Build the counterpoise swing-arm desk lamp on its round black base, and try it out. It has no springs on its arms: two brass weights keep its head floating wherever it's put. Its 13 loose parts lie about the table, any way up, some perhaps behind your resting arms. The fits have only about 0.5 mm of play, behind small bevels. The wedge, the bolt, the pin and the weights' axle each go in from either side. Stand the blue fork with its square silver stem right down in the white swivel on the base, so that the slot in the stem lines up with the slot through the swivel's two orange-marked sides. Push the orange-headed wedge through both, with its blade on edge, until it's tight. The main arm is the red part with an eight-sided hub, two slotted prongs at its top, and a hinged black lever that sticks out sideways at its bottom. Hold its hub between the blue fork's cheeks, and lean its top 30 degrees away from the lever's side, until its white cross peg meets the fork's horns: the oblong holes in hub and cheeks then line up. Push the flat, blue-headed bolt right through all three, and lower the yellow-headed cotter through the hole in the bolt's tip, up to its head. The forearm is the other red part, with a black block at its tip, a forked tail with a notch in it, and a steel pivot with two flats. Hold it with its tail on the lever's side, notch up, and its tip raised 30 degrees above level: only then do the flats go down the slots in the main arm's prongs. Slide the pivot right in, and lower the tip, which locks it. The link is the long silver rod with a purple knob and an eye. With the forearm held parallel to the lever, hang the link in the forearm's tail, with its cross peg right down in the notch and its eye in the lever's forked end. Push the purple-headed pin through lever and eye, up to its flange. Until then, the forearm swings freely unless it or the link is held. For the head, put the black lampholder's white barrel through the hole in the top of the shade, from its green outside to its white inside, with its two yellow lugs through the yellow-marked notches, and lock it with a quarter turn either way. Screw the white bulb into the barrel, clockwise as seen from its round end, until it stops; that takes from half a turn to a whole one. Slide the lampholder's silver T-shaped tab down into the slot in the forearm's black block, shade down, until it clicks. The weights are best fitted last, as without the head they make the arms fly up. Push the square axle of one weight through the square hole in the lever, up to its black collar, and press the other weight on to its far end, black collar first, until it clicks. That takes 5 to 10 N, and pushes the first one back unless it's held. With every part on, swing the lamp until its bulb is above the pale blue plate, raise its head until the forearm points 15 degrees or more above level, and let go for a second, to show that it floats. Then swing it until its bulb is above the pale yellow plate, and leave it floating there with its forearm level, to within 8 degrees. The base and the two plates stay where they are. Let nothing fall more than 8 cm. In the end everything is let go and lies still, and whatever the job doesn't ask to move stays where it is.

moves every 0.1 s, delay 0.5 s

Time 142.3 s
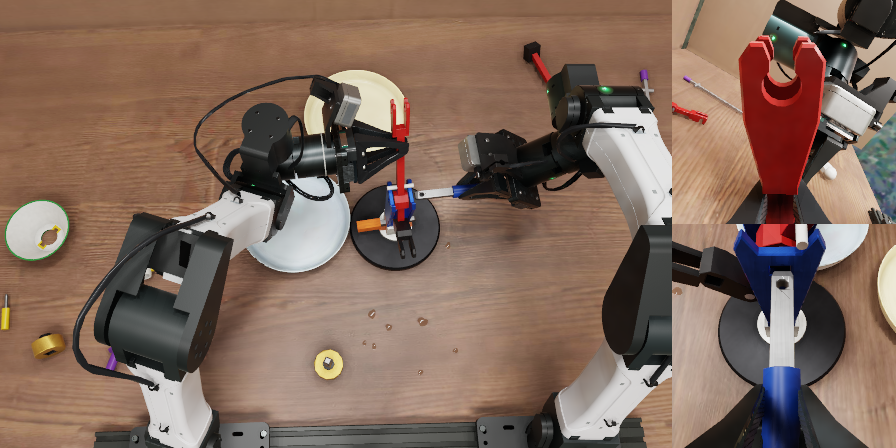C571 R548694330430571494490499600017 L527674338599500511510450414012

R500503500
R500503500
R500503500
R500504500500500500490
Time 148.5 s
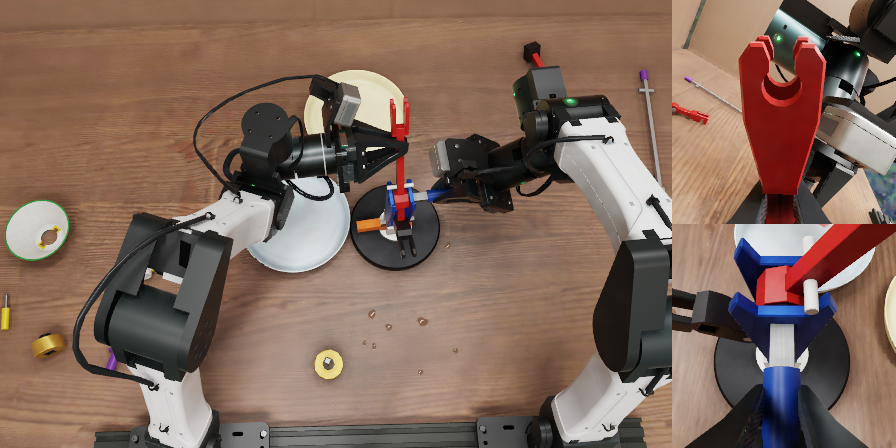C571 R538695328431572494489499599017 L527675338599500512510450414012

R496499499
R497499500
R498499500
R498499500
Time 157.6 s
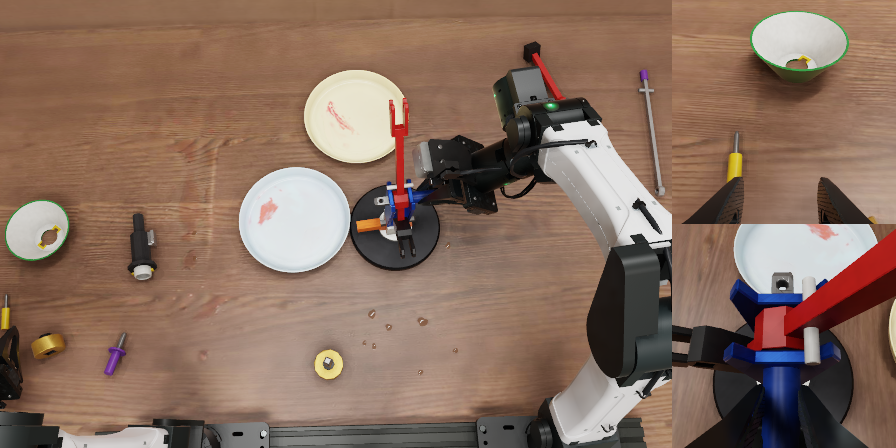C571 R533695328431572493489499599017 L376711282492550586600502508036

L498507505500499495500
L499507505500500496500
L499507505500500496500
L498506505
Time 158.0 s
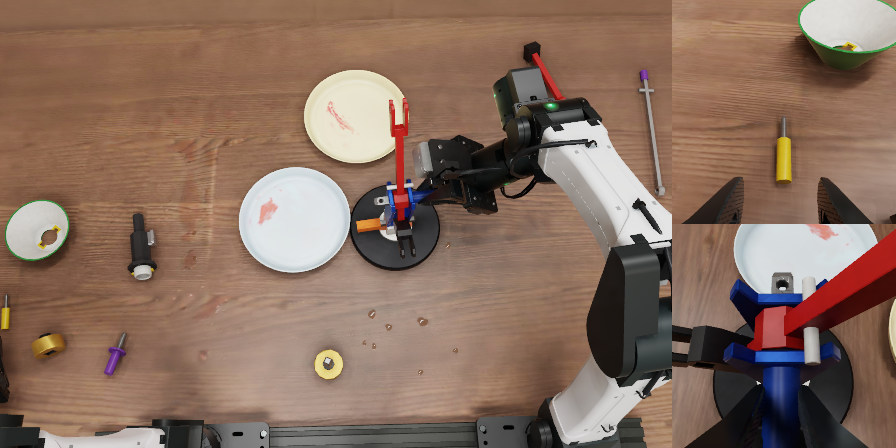C571 R533695328431572493489499599017 L371715281486550585599504514036

L497503504
L496499502
L497498501
L498499500
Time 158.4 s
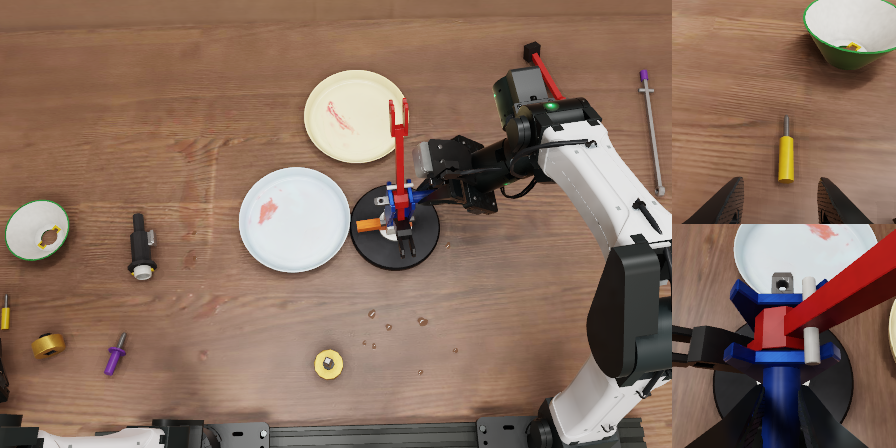C571 R533695328431572493489499599017 L371715281486551585599502515036

hold
hold
hold
hold
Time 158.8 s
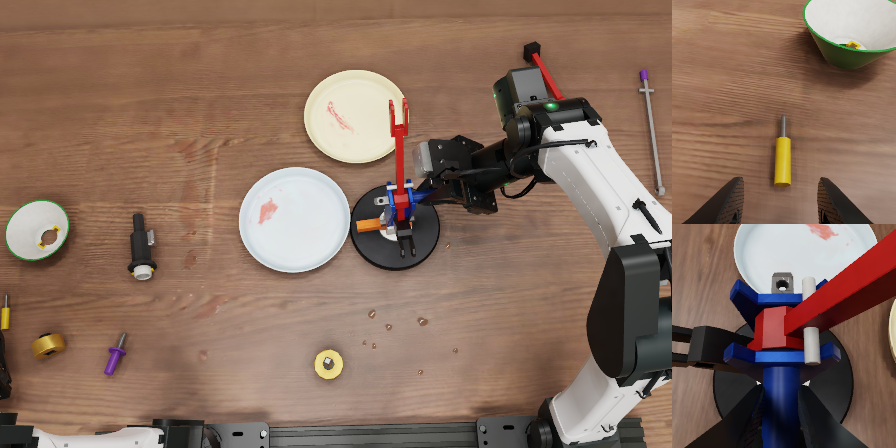C571 R533695328431572493489499599017 L370717282487551585599499515036

L500509509
L499518517
L503526522
L509531520499499493500
L511529513499498491500
L511524509499498492500
L510516503499498493500
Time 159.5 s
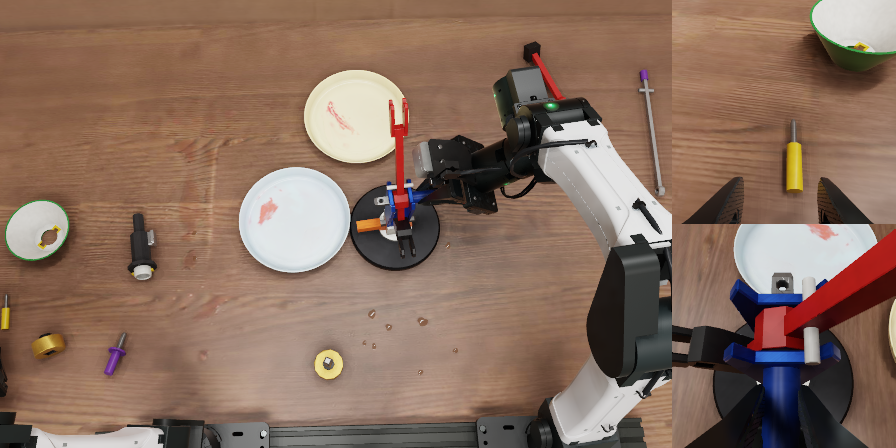C571 R533695328431572493489499599017 L368717284486550585599505514036

L510511500499498494500
L510508498499499495500
L510507498499499496500
L510507498499499496500
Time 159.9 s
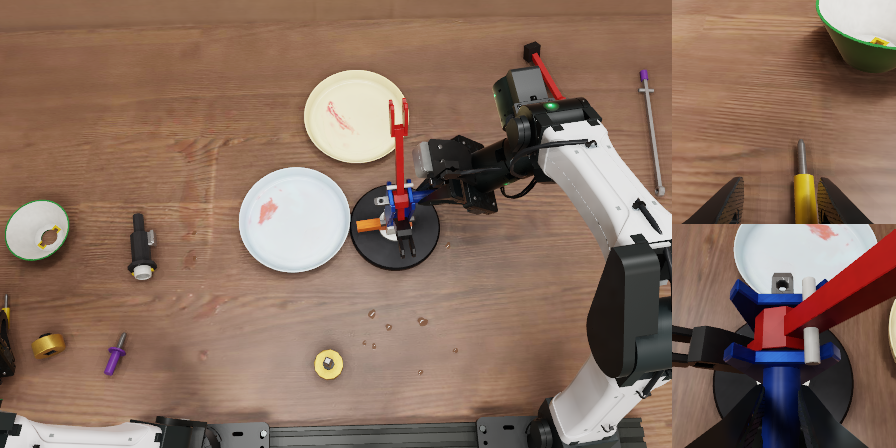C571 R533695328431572493489499599017 L367724292486550586599505513036

L510507498499499496500
L508505499500500497500
L504503499
L502501500
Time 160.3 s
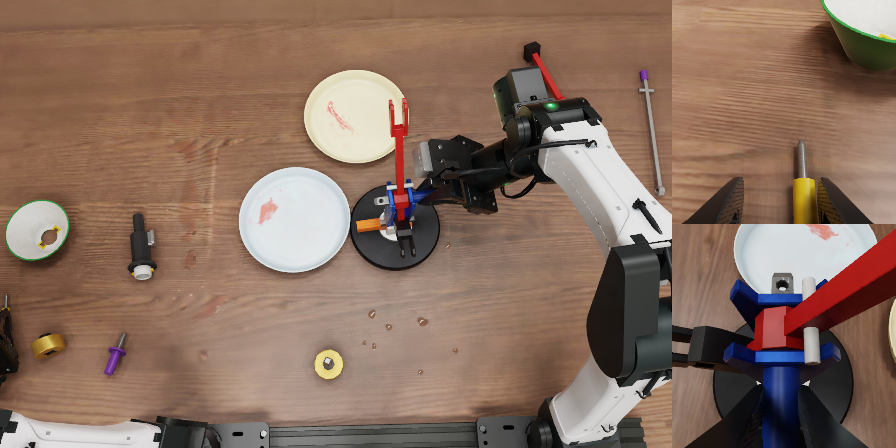C571 R533695328431572493489499599017 L367725292486550585599504514036

L502501500
hold
hold
L501500500500500500463
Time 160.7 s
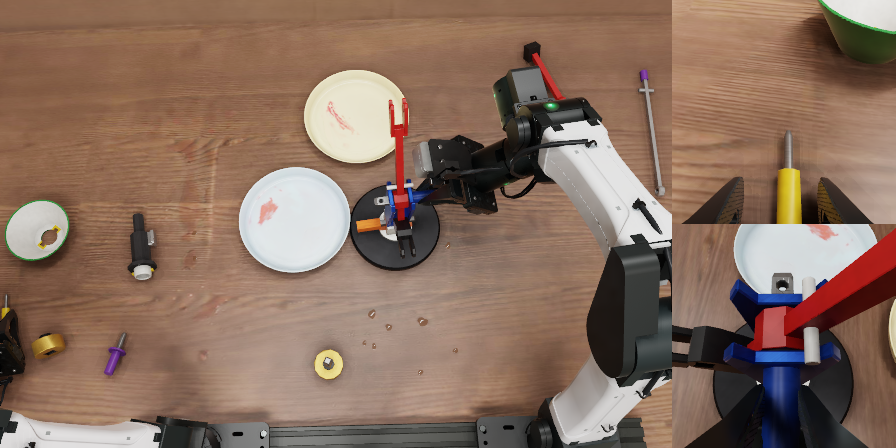C571 R533695328431572493489499599017 L369727292487551585599501514036

L500499500500500500463
L500500500500500500488
L500499500500500500491
L500500500500500500491
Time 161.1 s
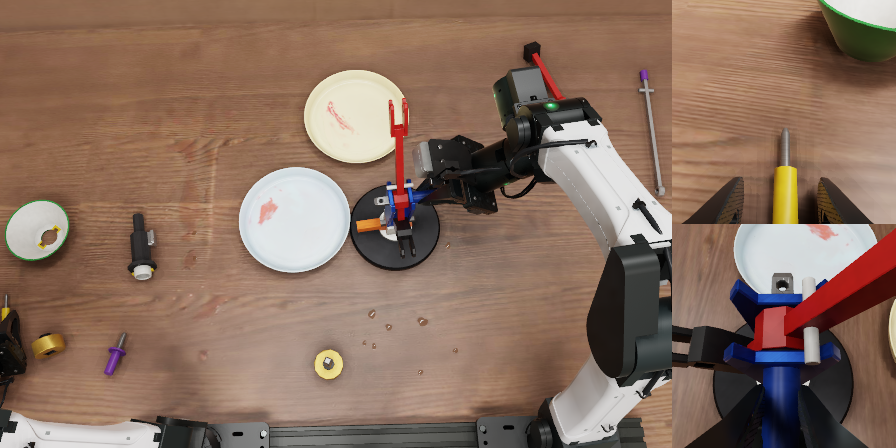C571 R533695328431572493489499599017 L369727292487551585599500514036

L500500500500500500491
hold
hold
hold
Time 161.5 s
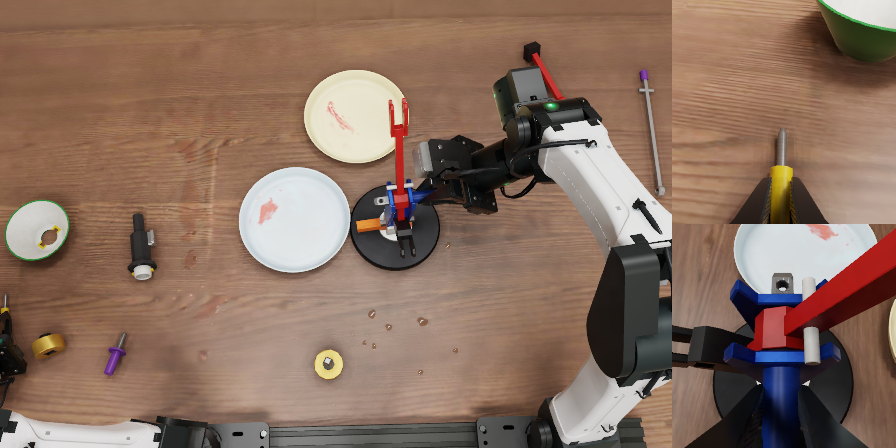C571 R533695328431572493489499599017 L369727292488551585599500514010

hold
L500488497
L500476493
L503466494499498500491
L501458498498498505491
L509461501496496504491
L520472504493494499491
L529482506491492494491
L532485508490490492491
L533485507489488492491
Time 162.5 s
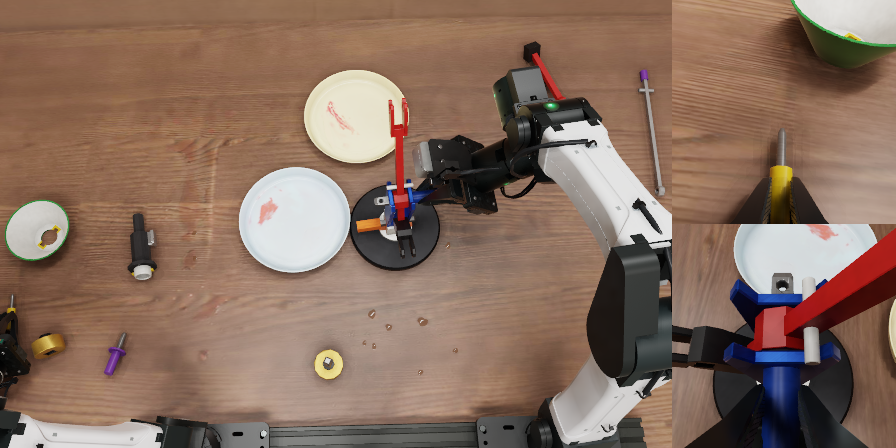C571 R533695328431572493489499599017 L373721291491553585599494514010

L533485507489487491491
L535486507488486491491
L536486507487485490491
L543485509485482488491
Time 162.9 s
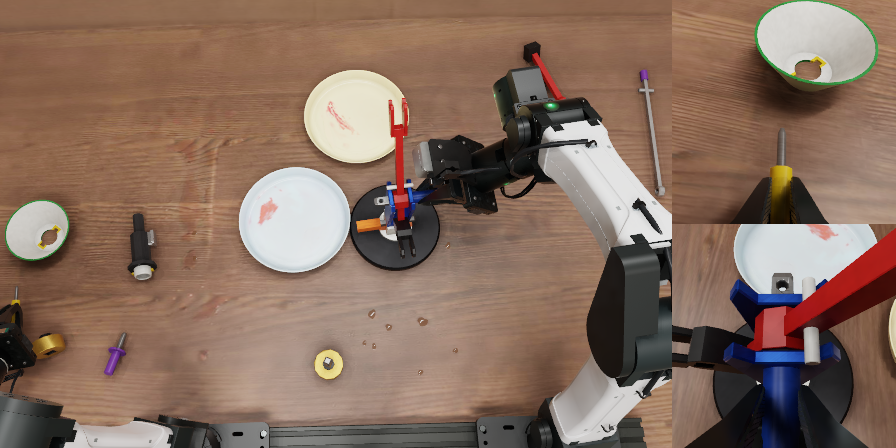C571 R533695328431572493489499599017 L382715293490558581598492517010

L547483510484480488491
L553481511483477487491
L555480511482474486491
L552476515482472487491
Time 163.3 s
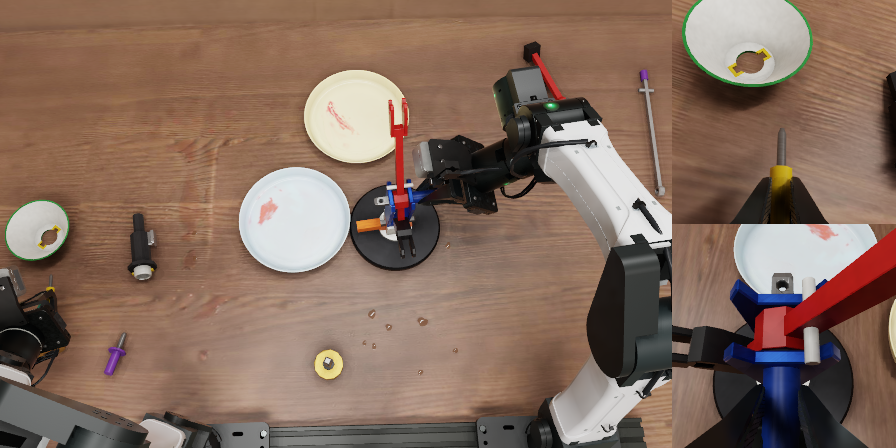C571 R533695328431572493489499599017 L397711297492568573596484525010

L547468521484470489491
L548465525485468490491
L551468525485468489491
L554470526485468488491
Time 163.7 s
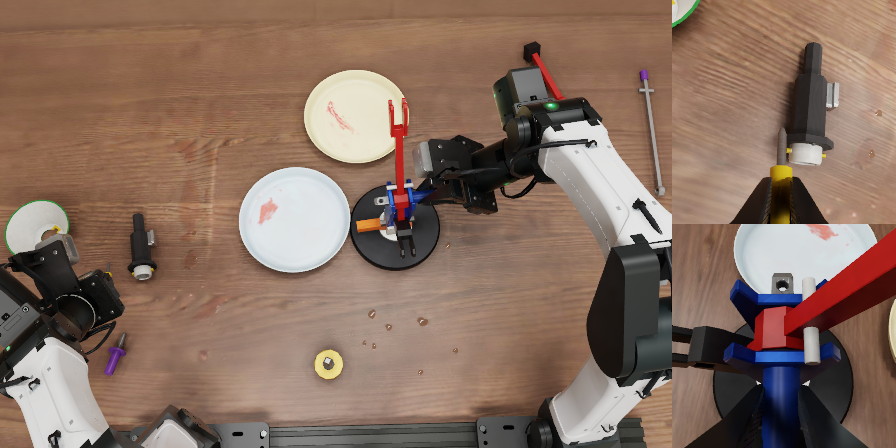C571 R533695328431572493489499599017 L421707301501583556590474536010

L558469528486468487491
L562469529487470486491
L565469529487471485491
L569469528486472484491
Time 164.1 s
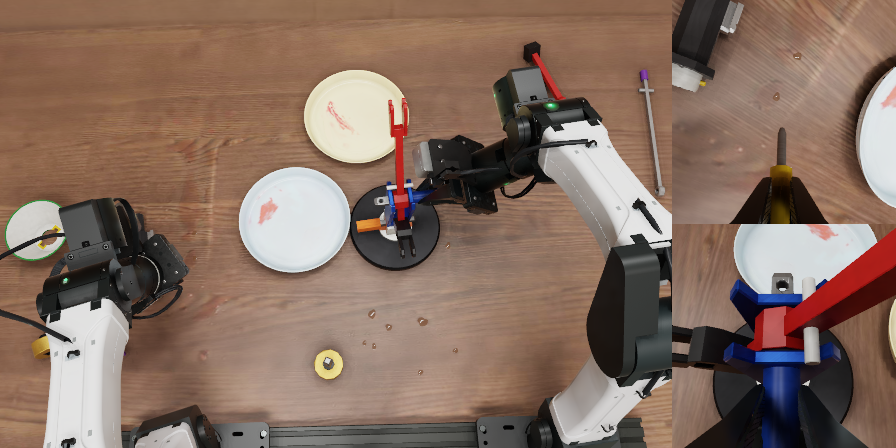C571 R533695328431572493489499599017 L448700306510595530577473558010

L573470527486473482491
L575470526485475481491
L575470524484476480491
L569472522485478482491
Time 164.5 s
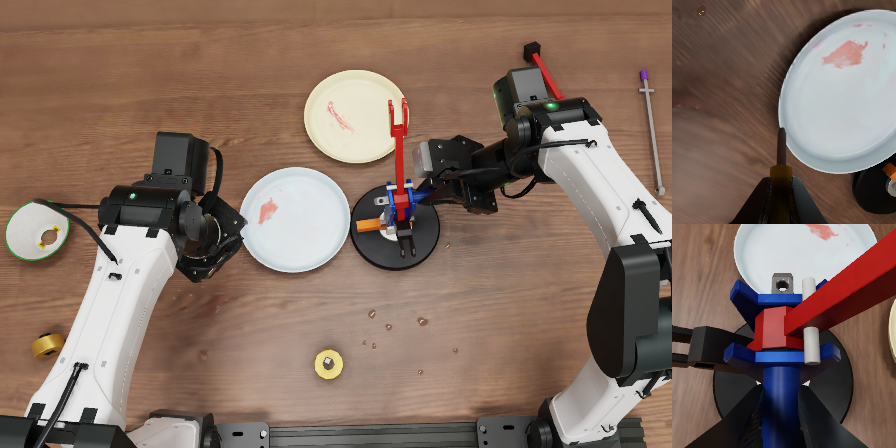C571 R533695328431572493489499599017 L468694311516598514561479576010

L562474518486480483491
L553477515488483486491
L547479513489485487491
L532492510492489491491
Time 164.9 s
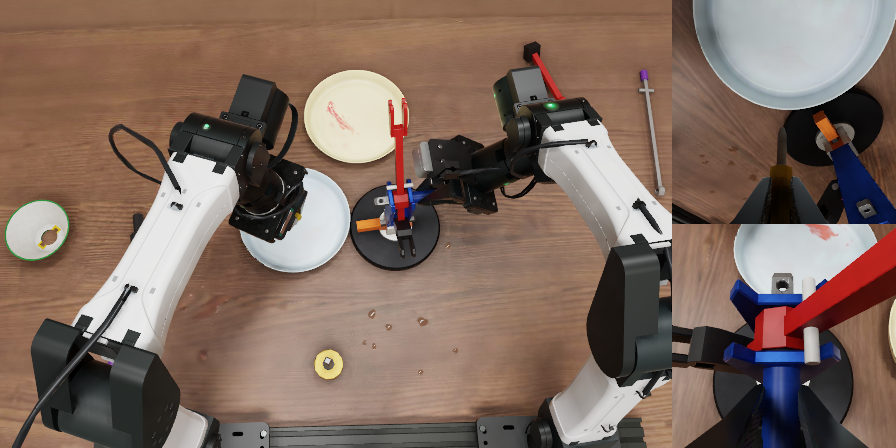C571 R533695328431572493489499599017 L495686320532595500538487592010

L519505507495493494491
L509505506498495496491
L504503503499497498491
L501502500
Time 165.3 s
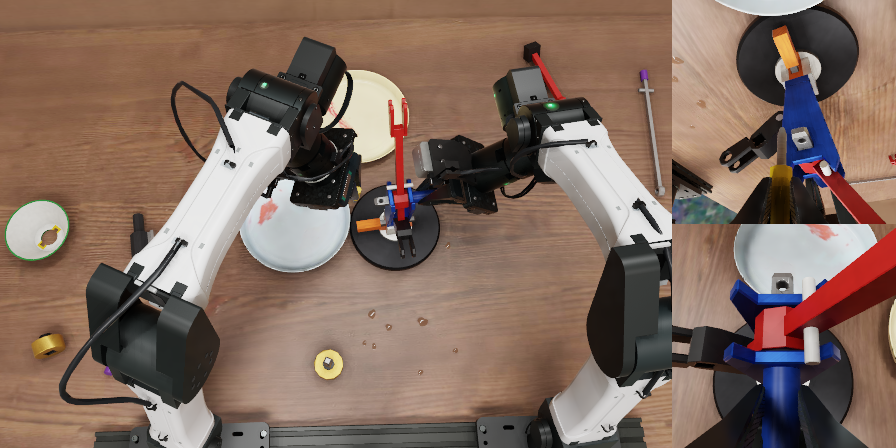C571 R533695328431572493489499599017 L513682325546588494522496597010

hold
hold
hold
hold
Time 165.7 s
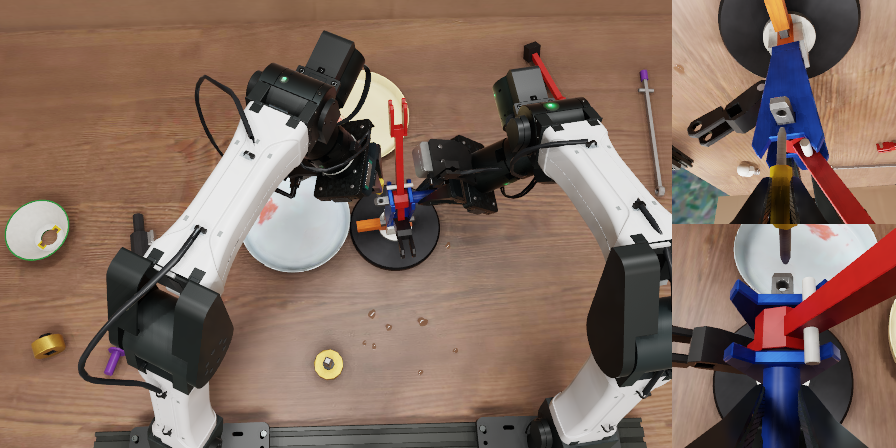C571 R533695328431572493489499599017 L517683326551586493517499599010

hold
hold
L499503499500500503491
L498505498500501505491
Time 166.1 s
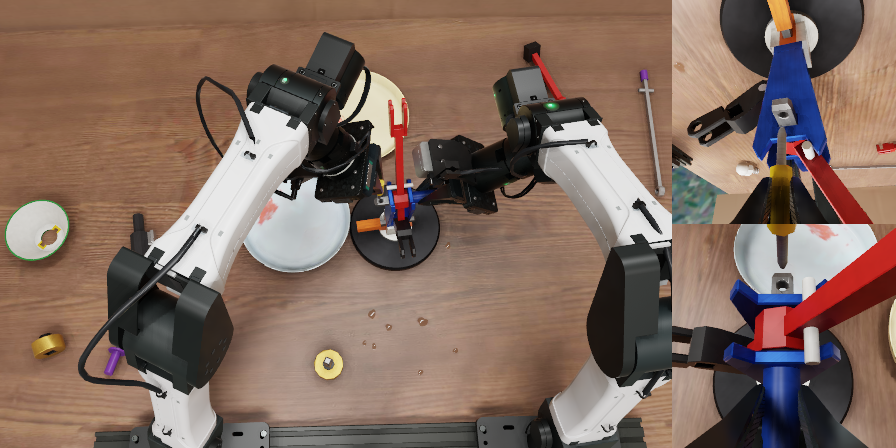C571 R533695328431572493489499599017 L518683326551586492516499599010

L498505499500501505491
L497505500500500505491
L497503501501500504491
L497502501501500503491
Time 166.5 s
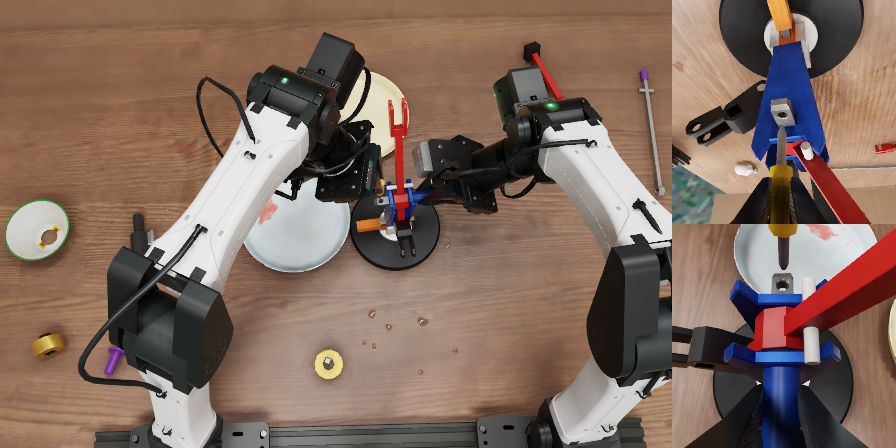C571 R533695328431572493489499599017 L518683326551586492515500599010

L498501501
L497501501
L498501501
L499500502
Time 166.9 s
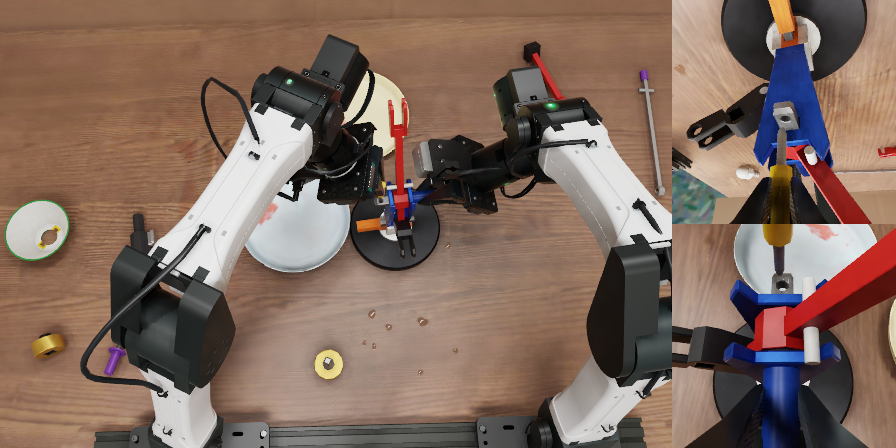C571 R533695328431572493489499599017 L518684326550586492516500599010

hold
L501499501
L501498501
L501498501
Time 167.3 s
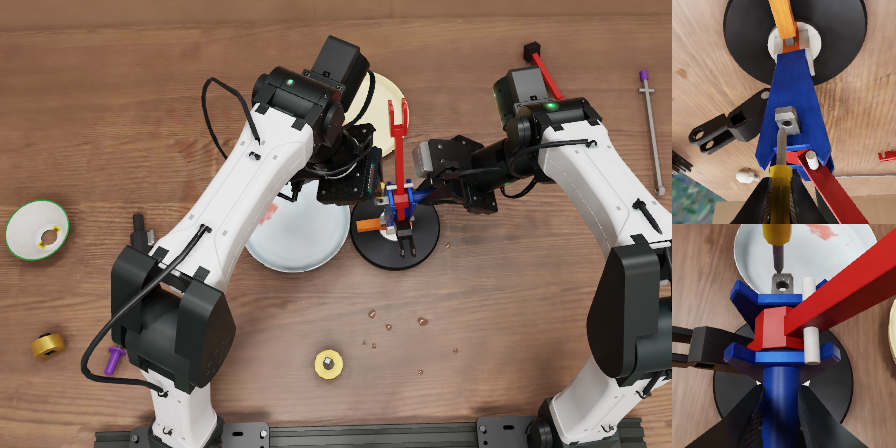C571 R533695328431572493489499599017 L517685326548587492516500599010

L501498502
L501498502
hold
hold
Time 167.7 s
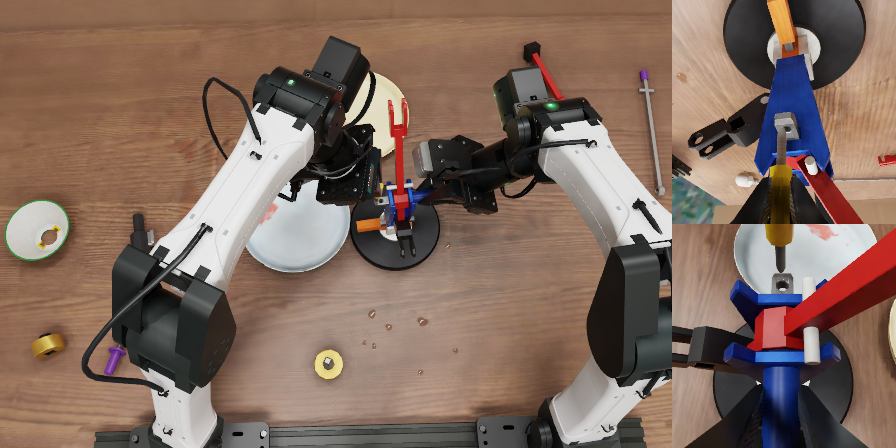C571 R533695328431572493489499599017 L517685326547588492516500599010

hold
hold
L501500500
L503501501
L503501501
